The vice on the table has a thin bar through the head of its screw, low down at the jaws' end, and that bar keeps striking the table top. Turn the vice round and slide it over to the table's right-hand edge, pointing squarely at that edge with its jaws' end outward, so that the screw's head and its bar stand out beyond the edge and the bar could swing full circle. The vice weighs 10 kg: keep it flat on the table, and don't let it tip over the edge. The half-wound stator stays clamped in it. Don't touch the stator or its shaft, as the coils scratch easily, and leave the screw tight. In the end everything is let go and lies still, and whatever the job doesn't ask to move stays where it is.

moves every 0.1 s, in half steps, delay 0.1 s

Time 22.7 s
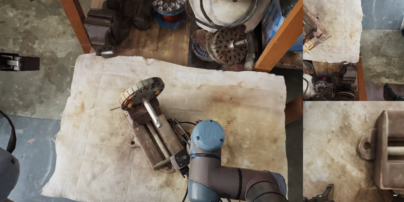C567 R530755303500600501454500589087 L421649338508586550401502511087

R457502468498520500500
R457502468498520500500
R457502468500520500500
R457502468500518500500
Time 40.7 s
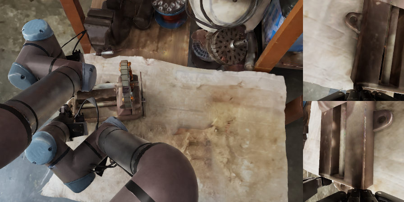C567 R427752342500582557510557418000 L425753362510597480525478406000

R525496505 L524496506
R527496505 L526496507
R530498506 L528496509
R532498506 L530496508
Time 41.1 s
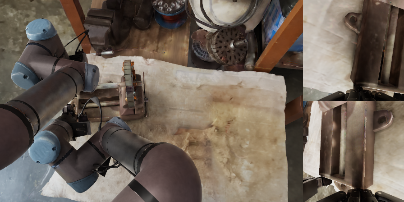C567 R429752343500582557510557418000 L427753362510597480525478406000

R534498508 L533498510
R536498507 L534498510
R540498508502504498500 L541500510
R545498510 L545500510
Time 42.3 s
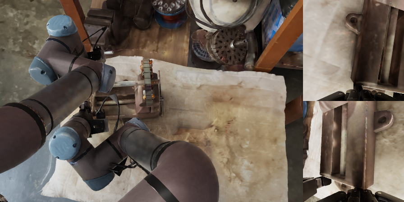C567 R443752345501582557508557418000 L442752365510598480524478405000

R551498510 L551500510500502500499
R500500500500500500500 L500500500
R500500500 L500500500
R489500498 L491500498
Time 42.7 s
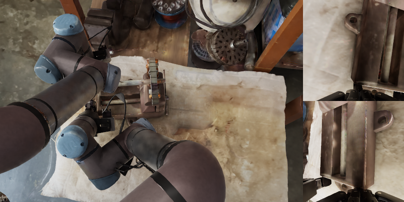C567 R447751346501582557507557418000 L445752365510597480523478405000

R487500496 L489500498
R489500498 L491500498
R494500499 L494500499
L496500499
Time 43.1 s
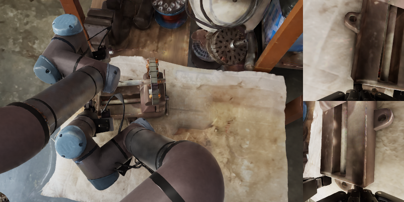C567 R446751346501582557508557418000 L445752365510597480523478405000

hold
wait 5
R504504499 L502506502500496498499
R506510499 L507512503500494498499
R510510500 L509512502
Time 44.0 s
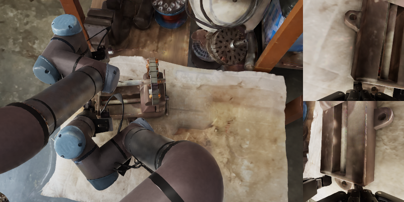C567 R446751346501582557508557418000 L444752365510598480523478405000

R512508500 L511512502
R513506502 L511508502
R512502500 L510504500
R510500500 L510502500
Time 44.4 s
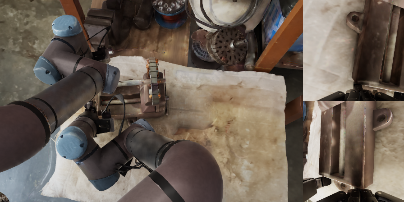C567 R447752346501582557508557418000 L445753365511597480525478406000

R510498500 L508500500
R508498500 L506500501
R508498500 L506500501
R507498503 L506500501
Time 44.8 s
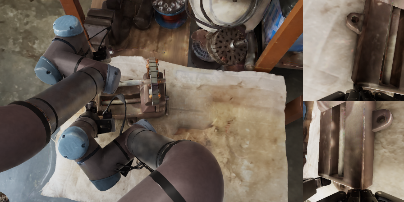C567 R447753345501582557508557418000 L446753365511597480525478406000

R507498503 L504500501
R507498503 L504500501
R507498503 L504500501
R507498503 L504500501
R507498503 L504500501
R507498503 L504500501
R507498503 L504500501
R507498503 L504500501
R507498503 L504500501
R507498503 L504500501
R507498503 L507500503
R509498502 L507500503
R511498502 L509500502
R513496502 L511500502
R515496503 L513498502
R517496503 L515498503
R519496502 L519498502
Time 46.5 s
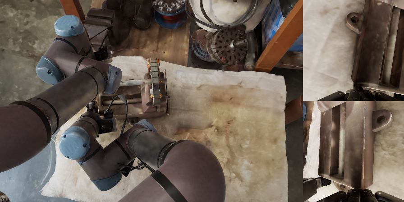C567 R448752345501582557508557418000 L447753365511597480525478406000

R521496504 L519496502
R525496503 L523498504
R525496503 L523498504
R527496505 L527498505
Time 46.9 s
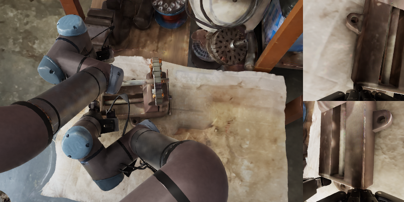C567 R450752346501582557508557418000 L448753365511597480525478406000

R529496504 L527498505
R532498506 L530500506
R534498506 L532500506
R536498507 L534500508500502500499
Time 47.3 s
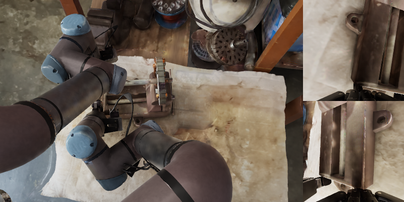C567 R453752346501582557508557418000 L452752366511597480525478406000

R538498507 L536500507
R542498508500502500500 L542498508
R545496510 L545498510500504500499
R549496511500504500500 L549498511
